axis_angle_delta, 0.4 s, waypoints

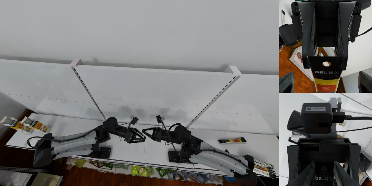R 77 -30 295, 17 98 -4, 41 -10 -91, 24. L 42 -20 278, -25 -97 -2, -40 9 91, 77. Camera -121 -12 882, 62 3 -78, 5 -100 0

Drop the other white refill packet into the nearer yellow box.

right rotation: 0.27 0.95 0.17 0.1; gripper: 2.0
left position: 0.0 0.0 0.0; rotation: 0.62 0.30 0.72 0.2; gripper: 7.4
